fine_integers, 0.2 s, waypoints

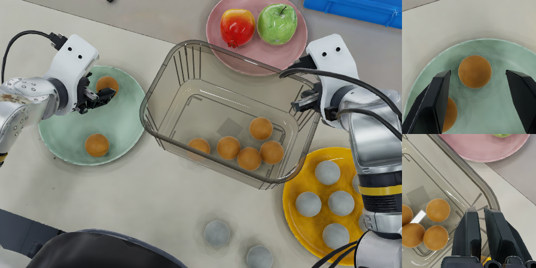R 397 -102 118, 43 40 -81, 67 -74 -1, 7. L 335 233 64, 67 -18 -72, -30 -95 -4, 51. Camera 68 -43 695, 35 12 -93, 33 -94 0
39689,-10156,11847,-26032,-9907,-8450,665,33527,23310,6442,28095,-4643,11386,5062

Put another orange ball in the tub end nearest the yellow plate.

39703,-10168,11873,-25919,-9920,-8409,0,34339,23253,4344,28148,-4731,11372,5156
